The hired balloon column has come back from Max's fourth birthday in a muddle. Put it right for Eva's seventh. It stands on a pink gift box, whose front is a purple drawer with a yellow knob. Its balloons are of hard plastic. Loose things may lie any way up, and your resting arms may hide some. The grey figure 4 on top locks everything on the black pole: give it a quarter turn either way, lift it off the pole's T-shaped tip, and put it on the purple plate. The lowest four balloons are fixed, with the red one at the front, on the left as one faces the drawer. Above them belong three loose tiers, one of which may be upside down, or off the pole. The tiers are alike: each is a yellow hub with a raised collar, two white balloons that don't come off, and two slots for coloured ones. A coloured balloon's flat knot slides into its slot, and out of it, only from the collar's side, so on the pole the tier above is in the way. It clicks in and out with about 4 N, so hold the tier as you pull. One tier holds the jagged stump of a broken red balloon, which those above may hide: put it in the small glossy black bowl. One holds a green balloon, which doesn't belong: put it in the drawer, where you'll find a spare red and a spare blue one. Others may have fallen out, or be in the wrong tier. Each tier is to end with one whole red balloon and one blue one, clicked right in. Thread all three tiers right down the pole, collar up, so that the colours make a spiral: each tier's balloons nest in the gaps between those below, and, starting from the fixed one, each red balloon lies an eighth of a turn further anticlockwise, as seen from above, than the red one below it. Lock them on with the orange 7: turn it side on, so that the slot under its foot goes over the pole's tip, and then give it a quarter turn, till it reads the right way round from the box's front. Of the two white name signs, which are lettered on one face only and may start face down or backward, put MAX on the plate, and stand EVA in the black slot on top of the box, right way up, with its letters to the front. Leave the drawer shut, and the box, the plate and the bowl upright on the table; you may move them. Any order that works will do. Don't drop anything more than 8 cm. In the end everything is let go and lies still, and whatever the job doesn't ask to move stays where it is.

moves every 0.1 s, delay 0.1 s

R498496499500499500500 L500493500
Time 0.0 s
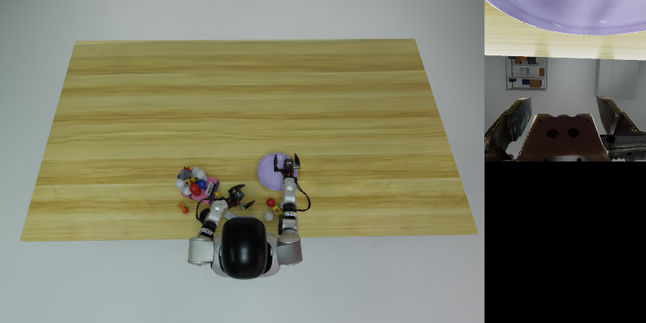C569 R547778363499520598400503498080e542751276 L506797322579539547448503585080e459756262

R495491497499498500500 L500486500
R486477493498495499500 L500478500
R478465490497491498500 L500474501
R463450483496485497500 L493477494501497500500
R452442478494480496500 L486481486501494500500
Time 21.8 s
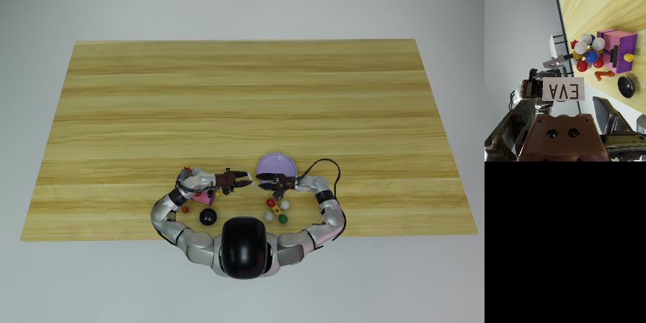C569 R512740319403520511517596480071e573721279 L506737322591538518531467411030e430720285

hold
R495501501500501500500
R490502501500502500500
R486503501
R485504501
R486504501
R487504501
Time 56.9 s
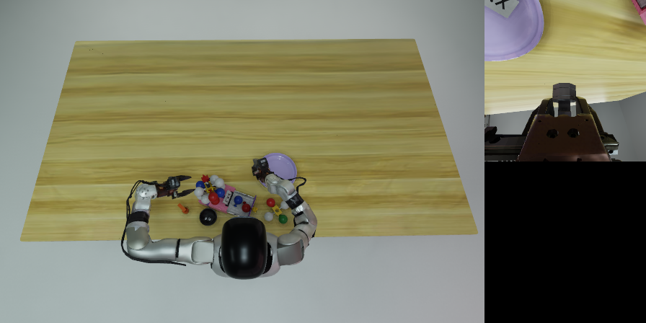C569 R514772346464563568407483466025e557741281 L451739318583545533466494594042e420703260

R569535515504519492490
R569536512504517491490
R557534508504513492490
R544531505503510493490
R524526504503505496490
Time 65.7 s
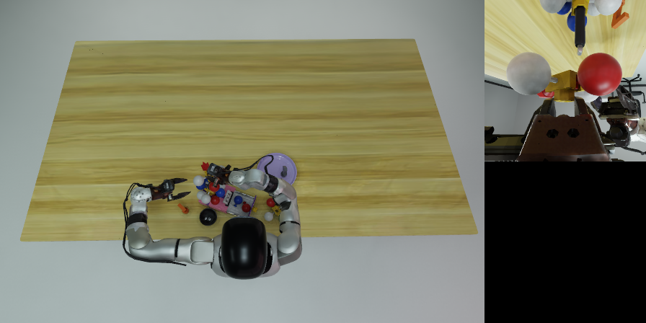C569 R465732326424556532464504407022e539722301 L446741316586541532468494594042e420707260

R537496505499505501490
R553510501499508501490
R563518498500510502490
R569525496501512502490
R568524494502511502490e562516451
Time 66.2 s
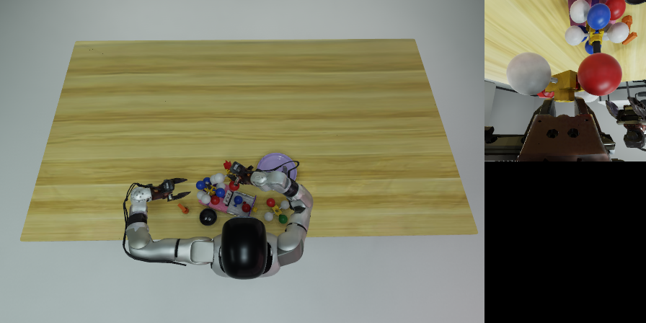C569 R488739327429558540451501413022e553726294 L446741316586541532468494594042e420707260

R566524495504511503490e557508440
R567525497505512503490
R564526497505511503490
R565525500506511502490
R566527502507511501490
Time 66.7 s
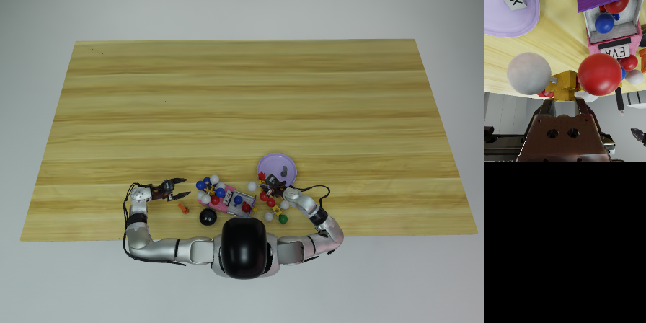C569 R520757321438560552434497425022e574730266 L446741316586541532468494594042e420707260

R569530503507512500490
R570532503506512499490
R571536501505512499490
R567540499503512499490
R565544497502511499490
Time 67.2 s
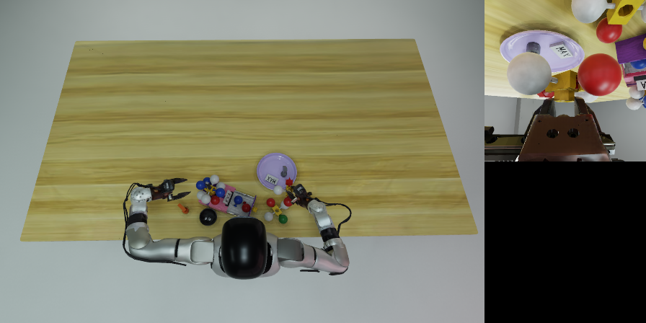C569 R552776320451556567419499441022e575732249 L446741316586541532468494594042e420707260

R551541496501508498490
R538537494499506498490
R521531493499502498490
R512528494
R506522495
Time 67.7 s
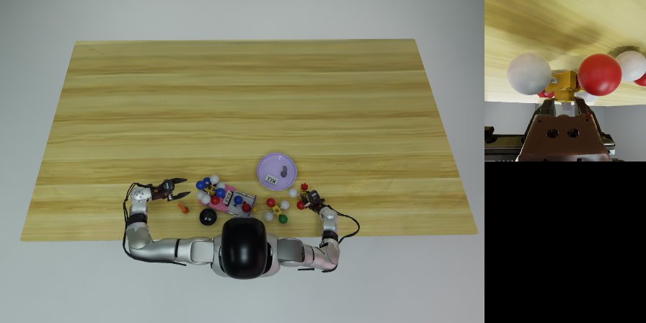C569 R566791319457555571414500448022e570740252 L446741316586541532468494594042e420707260

R505517495
R504509495499500499516
R504504496499500499516
R503501497499500499513
R503502496
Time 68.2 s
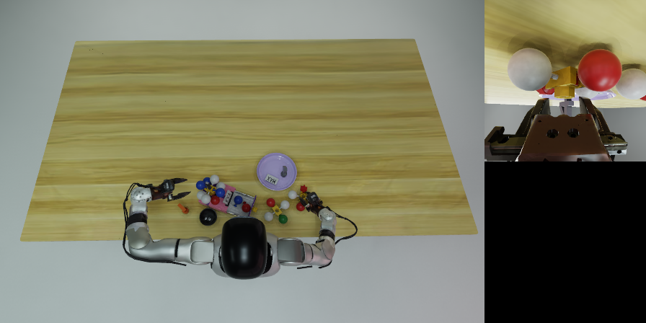C569 R566795319457555572414501448036e568743254 L446741316586541532468494594042e420707260

R503502495
R503502495
R502502496
R502501498
hold
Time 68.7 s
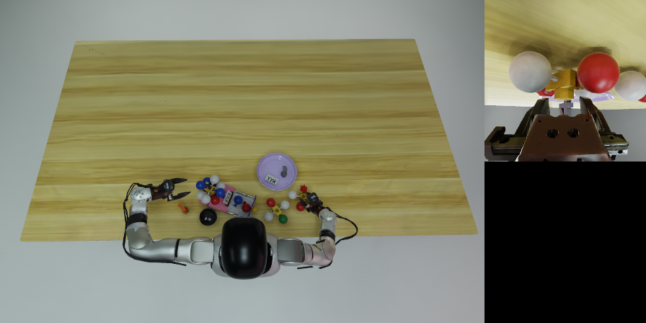C569 R566795318457556571415501448036e568742254 L446741316586541532468494594042e420707260

hold
hold
R505494493 L502507501498499501494
R510489486 L504513501495497502494
R509483484 L509530502491495507500
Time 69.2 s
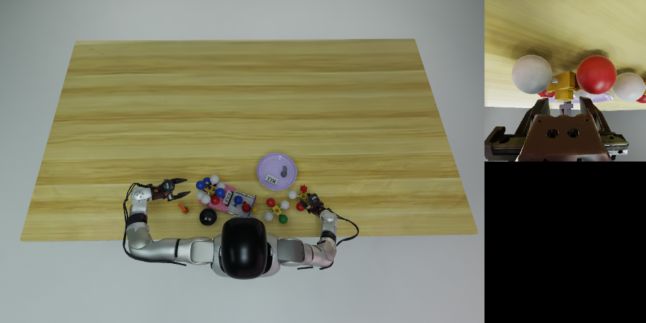C569 R569795314458558570414500449036e569741252 L447743316585542532466496594038e420708261

R506481488 L513543502487494511500
R493480496504498503522 L517552504489494516500
R481479503505497505522 L520555505493495518500
R460477510506494507511 L518544505496498514500
R446475514507492508500 L516531504498500509500
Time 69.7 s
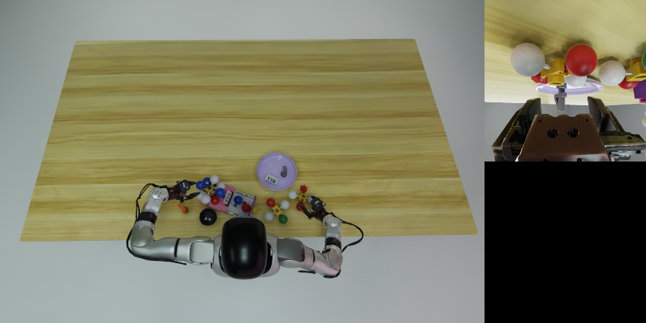C569 R564787312453553570416498445058e571738246 L454762318572561533459499591037e420711262

R431473515507489509500 L507516503499500505500
R425474513505488510500 L503508500
R419474509504486509500 L501502499
R418474505504485508500 L502501499
R418475499503484505500
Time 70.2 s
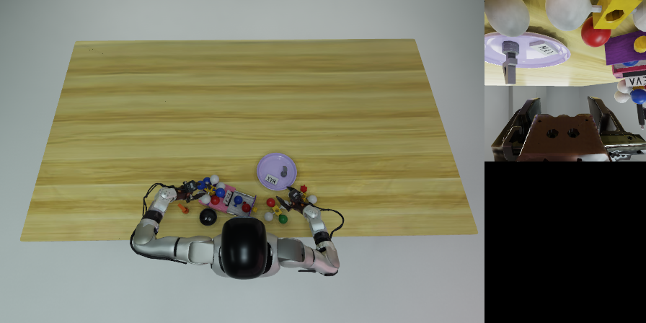C569 R532776319434540564428493431058e570739249 L456766319569564533459499591037e420714263

R418476495503483503500
R418477489503481500500
R419479484503479498500
R427482480503480496500
R435485478503481495500
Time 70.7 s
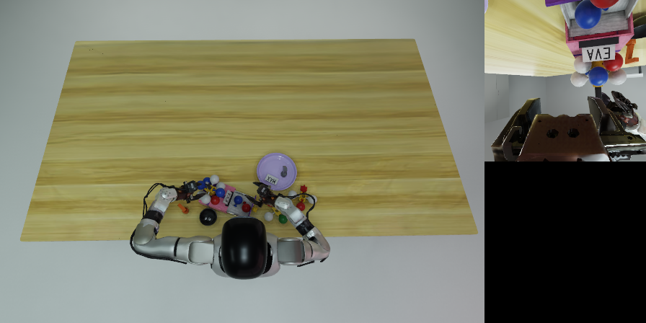C569 R497765317418536545451496413058e564745262 L456766319569564532459498591037e420714263

R452490481503485495500
R465493485503489495500
R482497492502494497500
R491497496502497499500
R496496500
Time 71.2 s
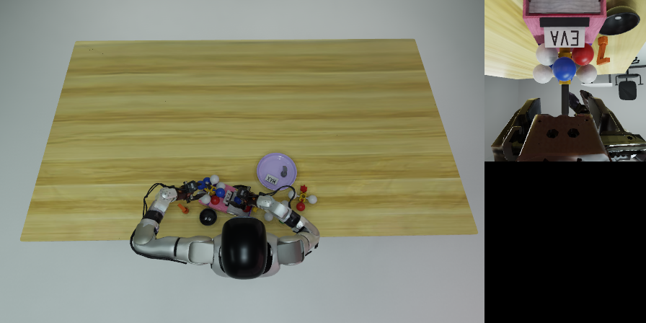C569 R484763312415541533464500407058e558747271 L456766319569564532459498591037e420714263

R496495501
R496495501
R496494501502499502500
R497495501
R498496500
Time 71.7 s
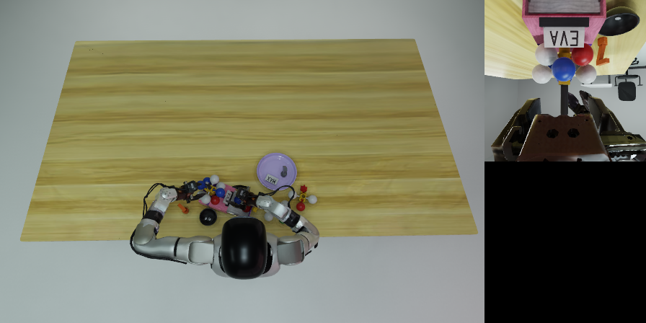C569 R483763312415541532465500406058e558747272 L456766319569564532459498591037e420714263

R499498501
hold
hold
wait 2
L506505504
L511511507
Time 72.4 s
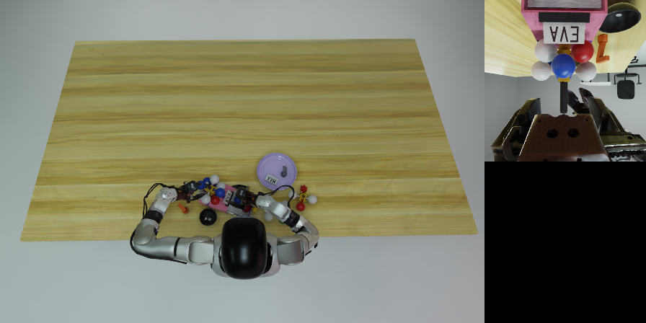C569 R483762312414540532465501406058e558747272 L457767319569564532459498591037e420715264

L514514508
L512514508
L506509506500499502463
L501504503500499501463
L499501501500500501478
